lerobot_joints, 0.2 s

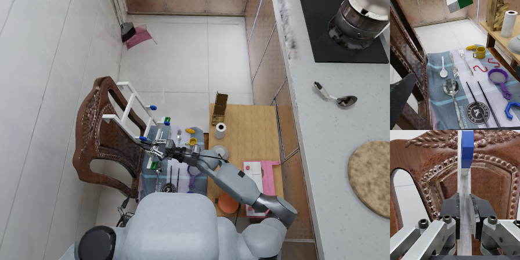R joints -37 62 -26 100 47 8 -30, 379 206 474, 15 97 21, 99 -13 -10, 14. L joints 152 -41 -22 -136 -5 -28 -34, 181 195 330, 91 -19 -38, -20 -98 1, 100. Camera 28 -34 1420, 41 2 -91, 5 -100 1
{"right_j1.pos": -37.4, "right_j2.pos": 62.1, "right_j3.pos": -25.5, "right_j4.pos": 100.0, "right_j5.pos": 46.6, "right_j6.pos": 8.1, "right_j7.pos": -29.6, "right_grip.pos": 14, "left_j1.pos": 151.7, "left_j2.pos": -41.0, "left_j3.pos": -22.2, "left_j4.pos": -136.1, "left_j5.pos": -4.6, "left_j6.pos": -28.2, "left_j7.pos": -34.0, "left_grip.pos": 100}

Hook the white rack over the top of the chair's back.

{"right_j1.pos": -36.7, "right_j2.pos": 66.6, "right_j3.pos": -25.8, "right_j4.pos": 96.3, "right_j5.pos": 44.6, "right_j6.pos": 10.1, "right_j7.pos": -32.6, "right_grip.pos": 0, "left_j1.pos": 151.7, "left_j2.pos": -41.0, "left_j3.pos": -22.2, "left_j4.pos": -136.1, "left_j5.pos": -4.6, "left_j6.pos": -28.2, "left_j7.pos": -34.0, "left_grip.pos": 100}
